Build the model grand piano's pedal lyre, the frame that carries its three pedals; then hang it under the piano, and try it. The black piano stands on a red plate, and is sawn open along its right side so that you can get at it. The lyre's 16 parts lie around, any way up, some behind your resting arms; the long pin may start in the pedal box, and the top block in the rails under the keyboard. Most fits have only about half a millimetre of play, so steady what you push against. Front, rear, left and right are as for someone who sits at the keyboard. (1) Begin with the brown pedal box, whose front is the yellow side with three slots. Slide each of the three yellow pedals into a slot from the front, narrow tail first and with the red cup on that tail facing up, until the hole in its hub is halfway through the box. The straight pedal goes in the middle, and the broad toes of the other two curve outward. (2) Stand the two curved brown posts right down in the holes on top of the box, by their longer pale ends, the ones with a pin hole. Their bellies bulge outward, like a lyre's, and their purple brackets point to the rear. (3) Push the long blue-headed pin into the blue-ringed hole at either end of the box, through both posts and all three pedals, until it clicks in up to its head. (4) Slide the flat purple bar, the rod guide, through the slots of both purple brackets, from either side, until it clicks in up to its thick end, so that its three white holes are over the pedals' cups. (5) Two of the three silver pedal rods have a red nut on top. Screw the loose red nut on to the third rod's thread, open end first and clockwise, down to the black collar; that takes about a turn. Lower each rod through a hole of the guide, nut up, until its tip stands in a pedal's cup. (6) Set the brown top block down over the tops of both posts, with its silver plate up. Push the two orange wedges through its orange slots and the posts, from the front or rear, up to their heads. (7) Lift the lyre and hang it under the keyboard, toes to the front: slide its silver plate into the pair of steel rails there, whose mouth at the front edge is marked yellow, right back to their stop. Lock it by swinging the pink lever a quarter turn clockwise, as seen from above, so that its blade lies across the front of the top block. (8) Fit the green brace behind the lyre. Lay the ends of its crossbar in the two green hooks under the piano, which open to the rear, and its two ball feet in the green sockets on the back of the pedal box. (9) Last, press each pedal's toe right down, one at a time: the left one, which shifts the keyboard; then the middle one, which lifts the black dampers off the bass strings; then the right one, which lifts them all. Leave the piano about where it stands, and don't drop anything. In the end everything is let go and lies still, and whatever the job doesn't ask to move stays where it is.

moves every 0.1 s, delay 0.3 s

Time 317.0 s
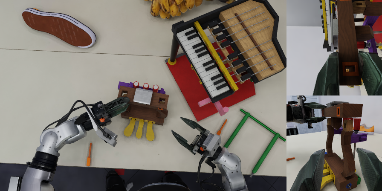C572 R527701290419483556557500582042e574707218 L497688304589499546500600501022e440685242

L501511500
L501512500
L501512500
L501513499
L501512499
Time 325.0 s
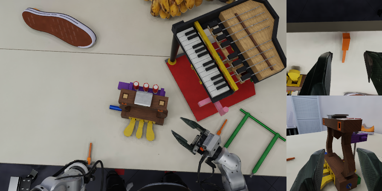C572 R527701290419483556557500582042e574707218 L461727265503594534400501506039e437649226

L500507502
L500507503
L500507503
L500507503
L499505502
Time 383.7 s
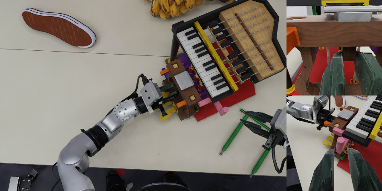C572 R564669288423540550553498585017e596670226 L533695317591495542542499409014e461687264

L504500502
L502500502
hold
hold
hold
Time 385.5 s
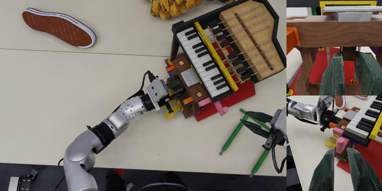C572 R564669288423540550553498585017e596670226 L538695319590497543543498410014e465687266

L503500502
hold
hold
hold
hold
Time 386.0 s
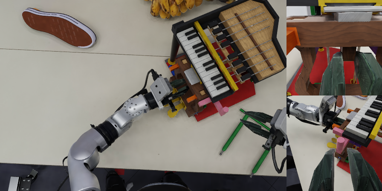C572 R564669288423540550553498585017e596670226 L540695320590497543543498410014e467687267

L506500502
L512500505
L514501508
L514500508499499501490
L509500505
L509500504
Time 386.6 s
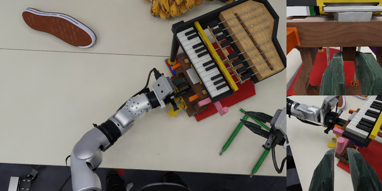C572 R564669288423540550553498585017e596670226 L543695321590497543543499410014e470687268

L510499503
L509500505
L507500504500500501490
L506500504
L507499502
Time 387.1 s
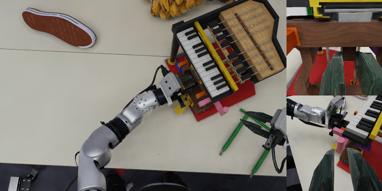C572 R564669288423540550553498585017e596670226 L547695323590498543543498410014e475686269

L507499502
L507499502
L505499502
L503499501
hold
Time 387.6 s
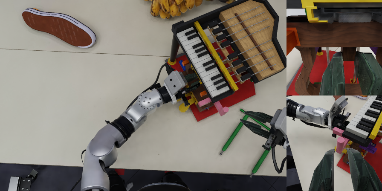C572 R564669288423540550553498585017e596670226 L550695325590498543543499410014e479686269

hold
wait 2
R500506506501497503493
R499512512502494507493
R498517516503492510500
R496521515502493510500
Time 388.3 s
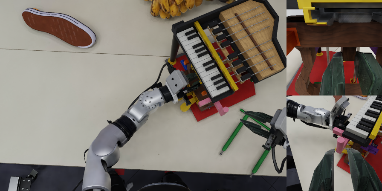C572 R564670288422540549552497585014e596671227 L551695325590498543543498410014e480685269

R491521510502496508500
R486521506501499506500
R485512500501503503500
R485504496501504501500
R486497494501506500500
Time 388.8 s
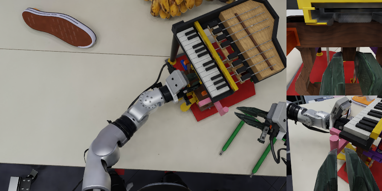C572 R562678294414527544546501589010e595676229 L551695325590499543543498410014e480685269

R485494494502506501500
R485495495502506501500
R484495495502505501500
R483495497502505501500
R484496498501506501500
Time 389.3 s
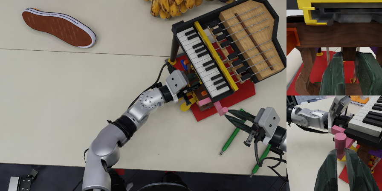C572 R557680293419528552554501584010e595680226 L551695325590499543543499410014e480685269

R484497500501506501500
R485497501501507501500
R486497503501507501500
R487498504500507501500
R487498505500507501500
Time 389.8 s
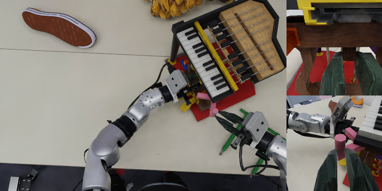C572 R551680292424527559562501579010e594682225 L551695325590499543543499410014e480685269

R487499506500507501500
R492500504500504500500
R493501504500503500500
R494501505500504500500
R493500505500504501500
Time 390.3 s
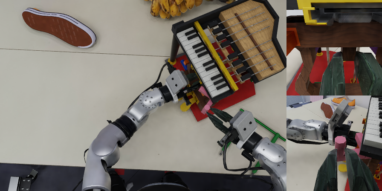C572 R546679295431527567570500572010e594682227 L551695325590499543543499410014e480685269

R494500506500504501500e501495504
R494500506500504501500e501494505
R494500507500505500500
R496500505500503501500
R498501502
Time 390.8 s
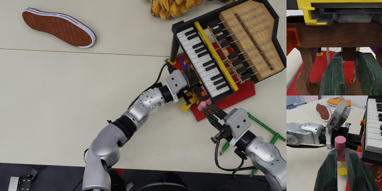C572 R543679297435526571574500567010e594682229 L551695325590499543543499410014e480685269

hold
hold
hold
R499500500499500501515 L500500500500500500516
R499500500499500501515 L500500500500500500516
R499500500500500501508 L500504499499501501512
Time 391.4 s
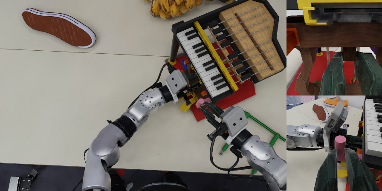C572 R543679298438527573576500565010e594680230 L551695325590499543543499410014e480685269

L500506498
L500506498
L500506498
L500506499
R505497494 L500505499
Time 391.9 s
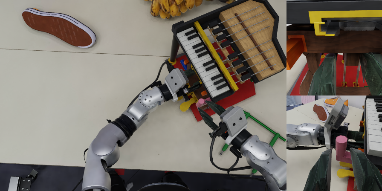C572 R542679298437526573576501565024e594681230 L550693326590497544544500410028e480685270

R511496489501500499500 L500505499
R513493485 L490507494
R513491484 L481509489498500502500
R521496484498502505500 L477508485498500503500
R530502484495505511500 L477512486498500504500
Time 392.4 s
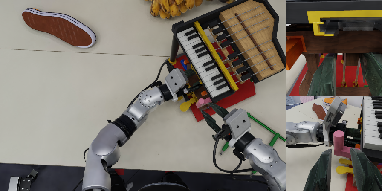C572 R545679296438527574577501564024e594682226 L550693325590496543543499410028e478685269

R523503490496504509500 L485513491497500503500
R523503492496504507515 L491518483494496506500
R524505491495504508515 L492524475491493509500
R527507490494505510508 L493527468490493511500
R528506489494505511500 L499528466489493512500
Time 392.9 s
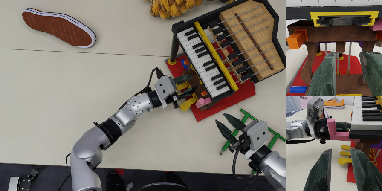C572 R554679290438523575578512561030e592686217 L543692319591496542542499409029e467685267

R530507488493505512500 L501529466488492513500
R526507490494505510500 L500527472489493511500
R527507489494505510500 L502529473489492512500
R529508487493506512500 L503531473488490513500
R525507490494505510500 L502528478490492512500e507512498
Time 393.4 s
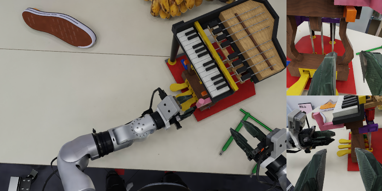C572 R565682285440521578579530553038e590688211 L543699305587512548549493413029e461685265

R526507489494505511500 L506527479490492512500e514513499
R529508487493505512500 L509528480490490514500
R525507489494505510500 L508524483492492512500
R525506489494505511500 L509526485491492513500
R527507488493505512500 L513528486490491514500
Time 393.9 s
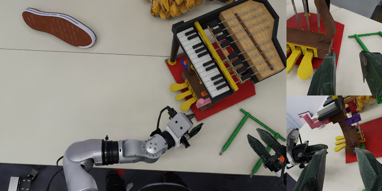C572 R578686280444517581576549542038e589687206 L549707293578532554560487421029e467688265

R525507489493504510500 L513526487491492512500
R525507489494504510500 L513527492492491513500
R525507489494504511500 L515526493492491513500
R525508488493505511500 L518526493492492512500
R515505492495503507500 L505521500495493510500
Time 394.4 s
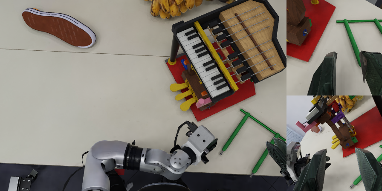C572 R588688277447516583571562533038e589685204 L557713285570547555567485427029e480691266

R506503495498501503500 L502518503497494509500
R500501498 L505516501497496508500
L509515500496496507500
L505515502497496507500e515505490
L503514502497496506500e512506490
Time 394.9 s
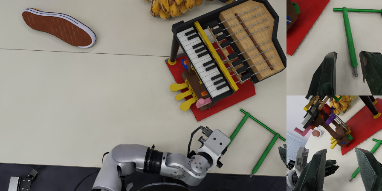C572 R596690274450515585565571526038e590682205 L566718281560558555573487433029e493691264

L502512502498497506500
L500511503499497506500
L501511501499498505500
L501511500499498505500
L500511501499498505500
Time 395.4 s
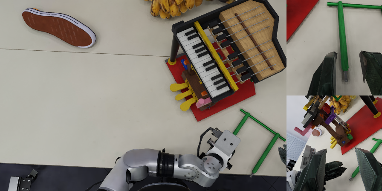C572 R596691273449515585565571526038e590682204 L571720281555563554577487437029e500691261

L497509501499499504500
L495509501499499503500
L495508500500500503500
L495508500500500503500
L495508500500500503500
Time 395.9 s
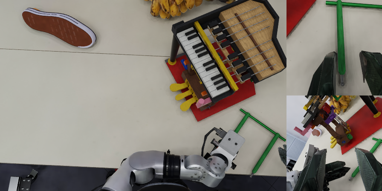C572 R596691273449515585565571526038e590682204 L573721281553565555578488439029e503690259

L495507500500500503500
L497504501
L498502501
hold
hold
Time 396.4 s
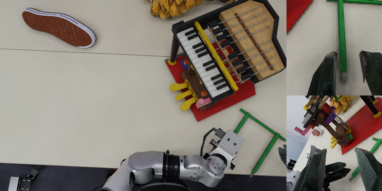C572 R596691273449515585565572526038e590682204 L572723280552566554578489438029e503691259

hold
L503507503
L506513505
L507516507
L506514506
L505511506
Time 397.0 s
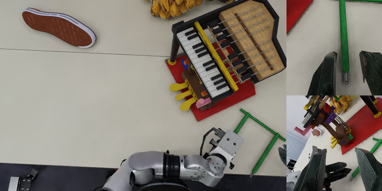C572 R596691273449515585565571526038e590682204 L572725281551567554578490438029e503691259

L504509505
L504508504
L504507504
L504507503
L503506503
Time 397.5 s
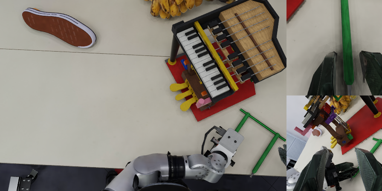C572 R596691273449515585565571526038e590682204 L574730283551567554578490439029e506691257

L502503502
L502501501
L502500500500500500471
L502500500500500500471
L501499500501500500485
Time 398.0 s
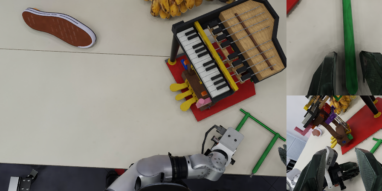C572 R596691273449515585565571526038e590682204 L575733285551567554579490439029e508690255

L501499500501500500489
L501499500500500500489
L501499500500500500489
hold
hold
hold
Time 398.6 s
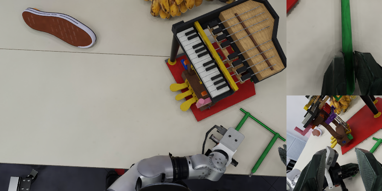C572 R596691273449515585565571526038e590682204 L575733285550567555579490439012e507690256

hold
L496488501501501498490
L493477502502503496490
L491470501505506491490
L490471500506509487490
L487476501507510485490
L488478501508511483490
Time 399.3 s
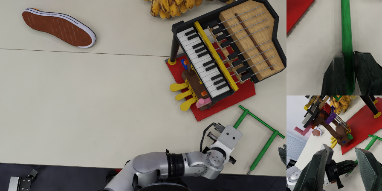C572 R596691273449515585565571526038e590682204 L573728286553564555578490438012e504691258

R495508494497501504500 L489480501509511483490
R489517489495501507500 L489481503509510483490
R491514491496501506500 L494486501506507488490
R490514493497501505500 L495488501506507489490
R490515493496501506500 L494490502506506489490
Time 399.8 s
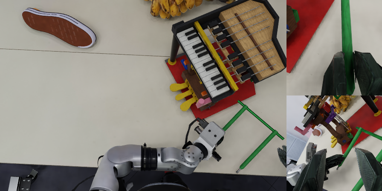C572 R595692272449515585563573525038e589682204 L566721289571546553566482427012e488694263

R489516492496501506500 L491491504506505489490
R492511495497500504500 L494491503504504492490
R493510497497500504500 L496491502504504493490
R493509499497501503500 L495493503503503494490
R493509499498501503500 L494494503503502494490
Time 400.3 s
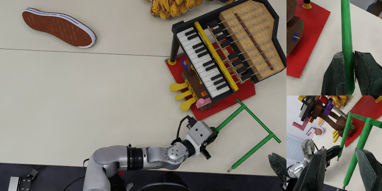C572 R590698268449515585557580520038e586686200 L562718290582530548555478420012e478696263

R492508500499500503500 L494494504503502494490
R493508500498500503500 L494495504503502495490
R493508500498501503500 L494495504503502495490
R494507499498500503500 L495496504503502496490
R496505500 L497496503502501497490
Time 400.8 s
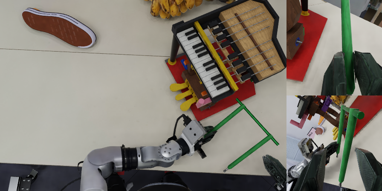C572 R588701268449516585554582517038e584688199 L560717290586523545550477417012e475697262

R497503500 L498497503
R499502500 L497498503
R499502500 L497498503
R499502500 L498498503
L499498502
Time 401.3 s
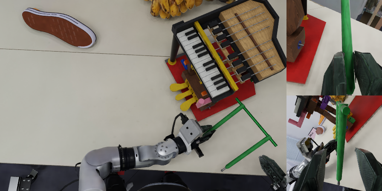C572 R586703268449516585552584516038e583689199 L559716290588519543547477415012e474697262

L499498502
hold
hold
hold
hold
